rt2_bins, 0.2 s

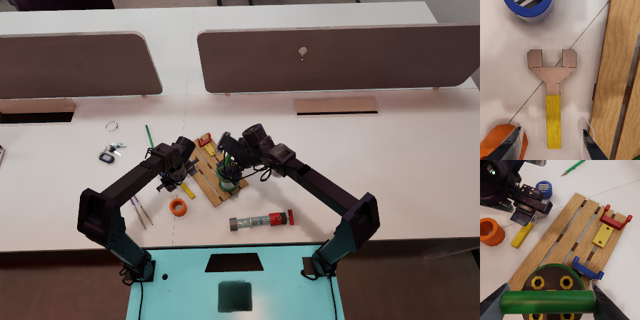R 310 14 188, 27 67 -69, 92 -38 0, 66. L 298 187 71, 14 9 -99, 64 -77 2, 49. Camera -112 -27 968, 48 0 -88, -3 -100 -1

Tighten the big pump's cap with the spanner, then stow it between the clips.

0 127 128 127 127 129 129 183 129 126 128 128 125 129 112
